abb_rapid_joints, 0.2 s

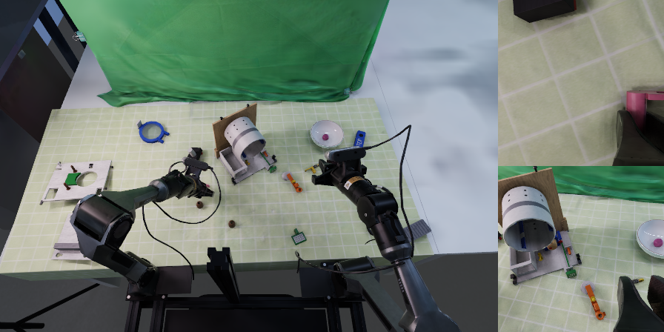R joints 10 47 -41 4 27 -5, 259 -221 255, 80 25 -55, 26 -96 -7, 17. L joints -31 91 -38 19 20 -25, 285 166 16, 34 -9 -94, -32 -95 -2, 13. Camera -136 -10 934, 49 0 -87, 1 -100 0
T_ROB_R: MoveAbsJ [9.7,46.7,-40.8,4.5,26.8,-5.0], vmax, fine, tool0;
T_ROB_R: g_MoveTo 17.3;
T_ROB_L: MoveAbsJ [-30.7,91.3,-38.4,18.7,20.2,-25.3], vmax, fine, tool0;
T_ROB_L: g_MoveTo 13.0;

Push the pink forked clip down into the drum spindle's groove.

T_ROB_R: MoveAbsJ [11.7,48.8,-41.7,4.1,28.0,-3.2], vmax, fine, tool0;
T_ROB_R: g_MoveTo 18.4;
T_ROB_L: MoveAbsJ [-30.7,90.0,-39.1,17.3,22.2,-23.9], vmax, fine, tool0;
T_ROB_L: g_MoveTo 1.7;
